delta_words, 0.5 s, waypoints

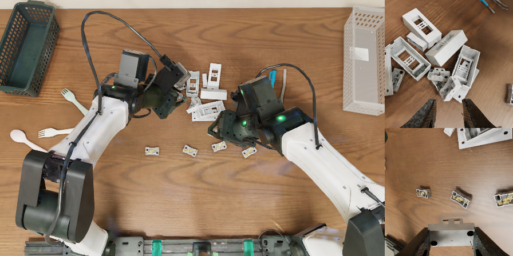R 68 769 258, -57 80 16, 80 59 -9, 36. L -27 774 358, 64 70 32, 59 -18 -79, 24. Camera 899, 1 94 33, 100 -1 0

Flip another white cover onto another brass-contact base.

R right 13 down 34 away 6 tipnear 1 ccw 12 tipright 23 close 5 L left 1 down 31 away 44 tipnear 10 ccw 12 tipleft 16 close 11
